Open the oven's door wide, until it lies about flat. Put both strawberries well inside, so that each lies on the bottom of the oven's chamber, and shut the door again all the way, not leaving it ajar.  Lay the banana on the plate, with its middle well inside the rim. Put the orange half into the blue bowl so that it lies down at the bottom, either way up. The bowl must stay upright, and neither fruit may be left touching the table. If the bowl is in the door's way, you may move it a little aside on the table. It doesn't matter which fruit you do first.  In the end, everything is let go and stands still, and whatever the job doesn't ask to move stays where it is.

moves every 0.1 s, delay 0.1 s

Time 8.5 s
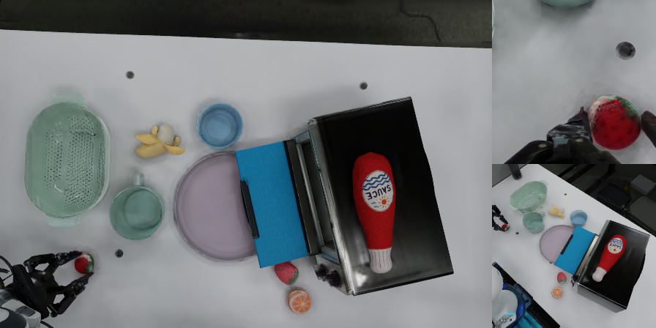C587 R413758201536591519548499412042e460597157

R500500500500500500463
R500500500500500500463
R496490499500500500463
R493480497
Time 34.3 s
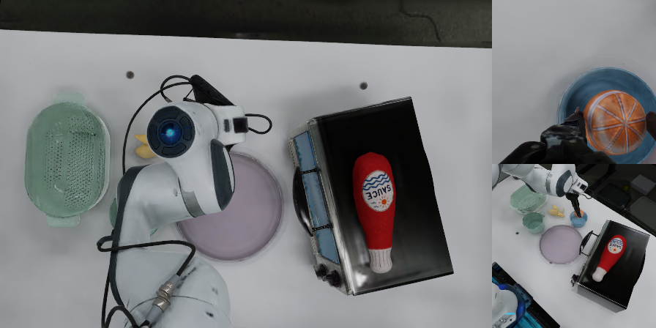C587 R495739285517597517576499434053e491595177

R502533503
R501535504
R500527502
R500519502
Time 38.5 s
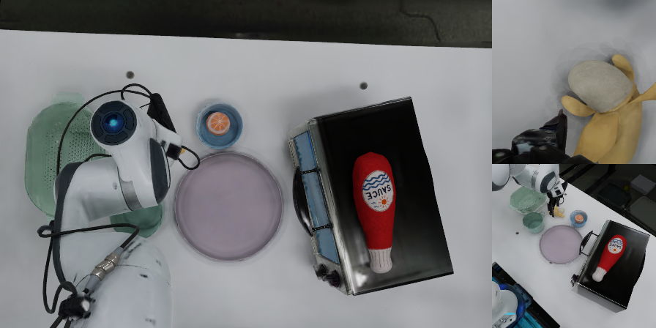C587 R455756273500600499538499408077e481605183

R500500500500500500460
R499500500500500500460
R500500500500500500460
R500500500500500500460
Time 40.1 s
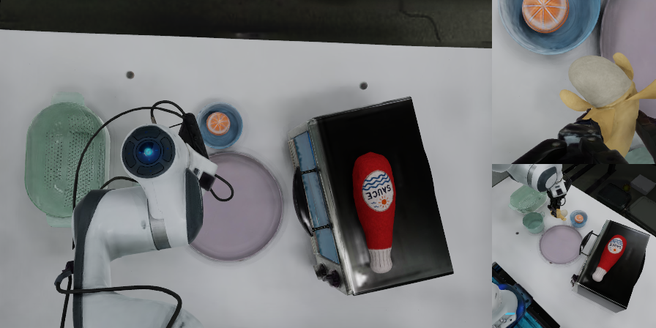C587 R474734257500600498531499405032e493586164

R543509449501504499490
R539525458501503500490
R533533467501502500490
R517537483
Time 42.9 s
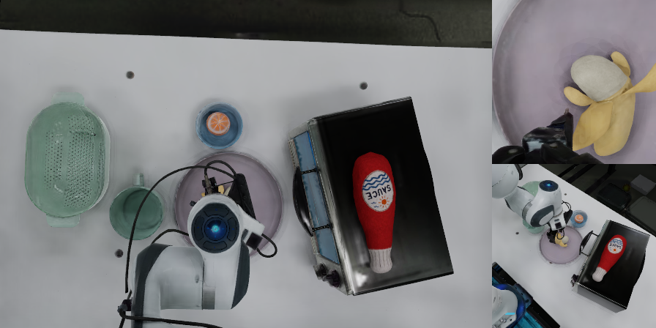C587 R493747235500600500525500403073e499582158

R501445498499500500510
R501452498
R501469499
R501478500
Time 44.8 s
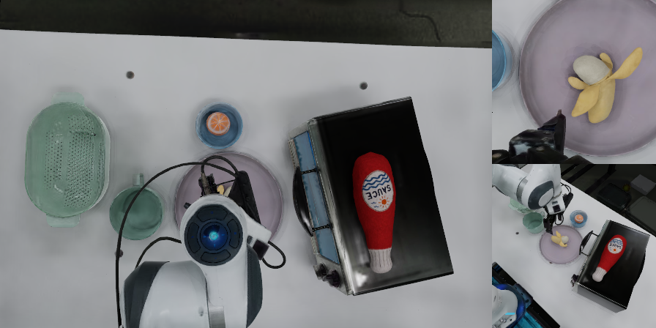C587 R494723235500600499525499403084e506575138

hold
hold
hold
hold
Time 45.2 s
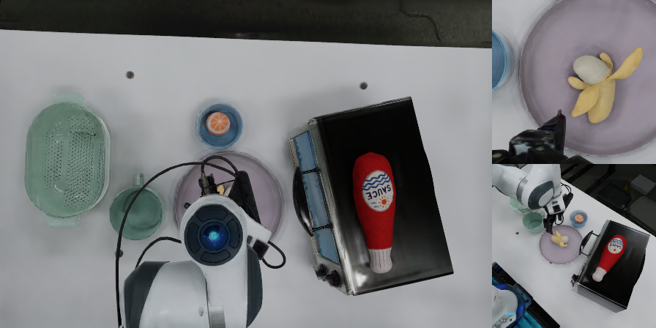C587 R494723235500600499525499403084e506575138

done
